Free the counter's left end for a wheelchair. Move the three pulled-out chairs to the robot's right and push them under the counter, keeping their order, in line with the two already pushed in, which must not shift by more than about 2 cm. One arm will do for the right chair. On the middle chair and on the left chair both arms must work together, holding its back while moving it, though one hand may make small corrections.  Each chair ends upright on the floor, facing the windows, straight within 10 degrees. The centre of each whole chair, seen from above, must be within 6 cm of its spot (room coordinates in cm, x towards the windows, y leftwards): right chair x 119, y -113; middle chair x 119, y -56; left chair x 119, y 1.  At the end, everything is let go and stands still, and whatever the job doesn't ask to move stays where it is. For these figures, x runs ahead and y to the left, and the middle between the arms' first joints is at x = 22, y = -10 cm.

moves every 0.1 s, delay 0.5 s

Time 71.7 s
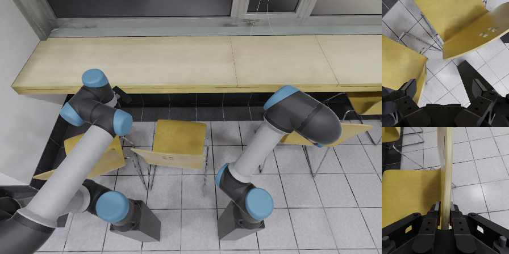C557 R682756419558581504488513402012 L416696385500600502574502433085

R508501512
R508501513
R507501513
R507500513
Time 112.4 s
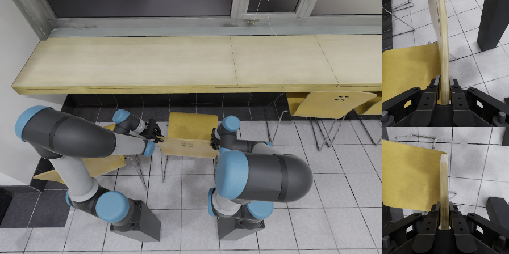C557 R527759392479596518502519402010 L456759400559581500474519405012

R505498507 L505497507
R505497507 L505496507
R505497506 L505496507
R504497505 L504496506
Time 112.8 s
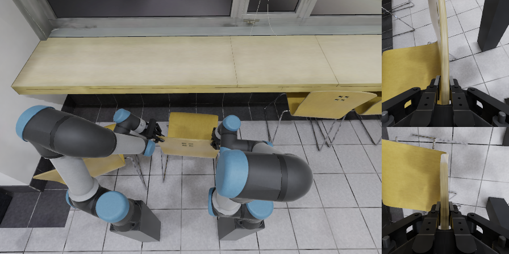C557 R527759393479596518502519402010 L457759401559581500475519405012

R503498505 L503497506
R502498504 L503497505
R502498504 L502497505
R502498504 L502497505
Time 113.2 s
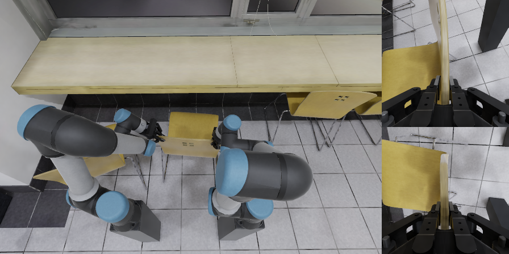C557 R528759394479596518502519402010 L458759402560580501475519405012

R501498503 L502497504
R501498502 L501498503
L501498502
hold
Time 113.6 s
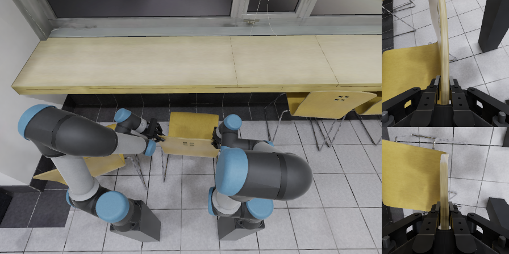C557 R528759394479596518502519402010 L458759402560580501475519405012

hold
hold
hold
R501500501 L501500500
